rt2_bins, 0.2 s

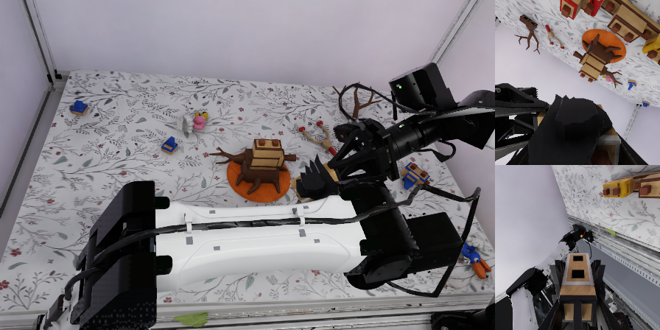R 220 -54 260, -24 86 -45, -28 -51 -82, 34. L 173 -13 251, 84 -6 -53, -23 85 -47, 63. Camera -122 206 699, 62 -18 -77, -10 -98 15

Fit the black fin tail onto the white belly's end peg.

0 128 128 128 128 128 128 111 129 129 129 129 127 128 120
